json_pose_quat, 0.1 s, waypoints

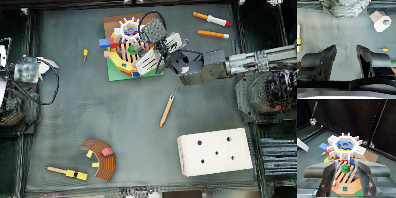R 149 -23 222, 70 51 -50, 58 -81 0, 31. L 4 326 273, 1 0 -100, 100 1 1, 37. Camera -191 -26 901, 23 -2 -97, -5 -100 0
{"right": {"position": [0.149, -0.023, 0.222], "rotation": [0.155, -0.825, -0.265, -0.475], "gripper": 0.031}, "left": {"position": [0.004, 0.326, 0.273], "rotation": [0.003, 0.704, 0.710, 0.002], "gripper": 0.037}}

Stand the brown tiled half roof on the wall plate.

{"right": {"position": [0.149, -0.022, 0.227], "rotation": [0.160, -0.822, -0.263, -0.479]}, "left": {"rotation": [0.003, 0.705, 0.710, -0.001], "gripper": 0.038}}
